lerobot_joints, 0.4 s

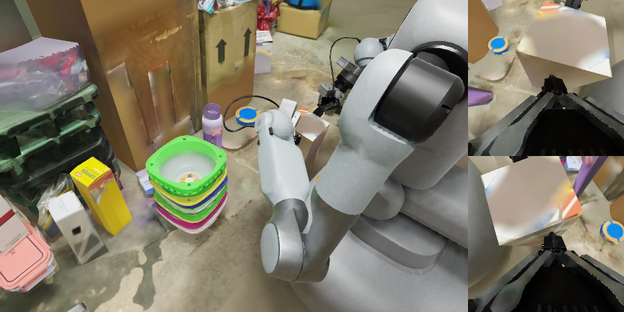R joints -81 34 21 102 11 -10 -47, 313 -237 220, 26 60 -76, 92 -38 1, 0. L joints 52 -66 16 -104 9 40 42, 315 -107 225, 14 -64 -75, -98 -20 -1, 0. Camera -55 651 1053, 42 -51 -74, -77 -64 0
{"right_j1.pos": -81.4, "right_j2.pos": 33.8, "right_j3.pos": 21.5, "right_j4.pos": 102.3, "right_j5.pos": 11.1, "right_j6.pos": -9.7, "right_j7.pos": -46.9, "right_grip.pos": 0, "left_j1.pos": 51.8, "left_j2.pos": -66.2, "left_j3.pos": 15.9, "left_j4.pos": -103.7, "left_j5.pos": 9.3, "left_j6.pos": 40.2, "left_j7.pos": 41.5, "left_grip.pos": 0}

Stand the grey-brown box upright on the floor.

{"right_j1.pos": -76.5, "right_j2.pos": 36.2, "right_j3.pos": 18.0, "right_j4.pos": 99.1, "right_j5.pos": 10.0, "right_j6.pos": -9.1, "right_j7.pos": -48.5, "right_grip.pos": 0, "left_j1.pos": 54.3, "left_j2.pos": -69.4, "left_j3.pos": 12.8, "left_j4.pos": -101.2, "left_j5.pos": 11.6, "left_j6.pos": 38.8, "left_j7.pos": 41.5, "left_grip.pos": 0}
